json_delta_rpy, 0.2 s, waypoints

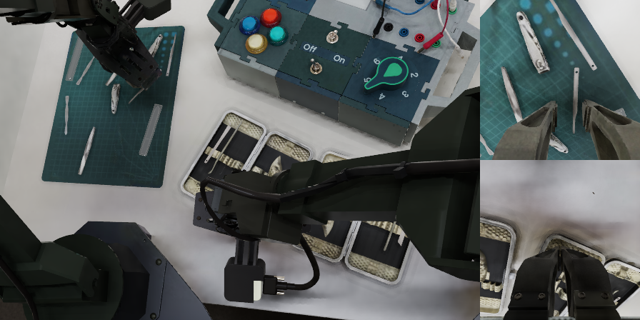R 112 106 15, 5 6 -100, 3 100 6, 0. L 351 319 26, 1 0 -100, -65 -76 -1, 22. Camera -4 -1 712, 28 19 -94, 5 -98 -18

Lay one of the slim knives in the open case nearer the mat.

{"right": {"position": {"x": -0.8, "y": -3.8, "z": -6.0}, "rotation": {"roll": -0.9, "pitch": 0.1, "yaw": -0.1}}, "left": {"position": {"x": -11.7, "y": -1.1, "z": -10.9}, "rotation": {"roll": 0.0, "pitch": 1.3, "yaw": -0.3}, "grip": 0.33}}
